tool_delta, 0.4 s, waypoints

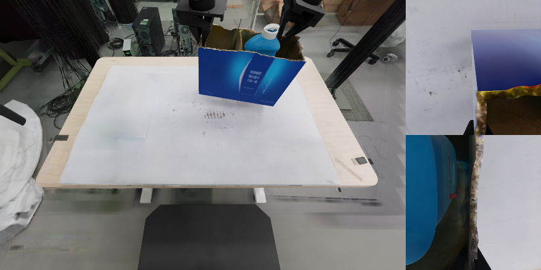R 206 228 423, -21 98 4, 17 0 99, 4. L -1 236 414, 1 100 7, 98 0 -20, 4. Base. Camera 434, 0 87 50, 100 0 0

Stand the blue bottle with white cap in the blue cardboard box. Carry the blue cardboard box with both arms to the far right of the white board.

R456523491502499490496 L503550501501501490496 B500500499
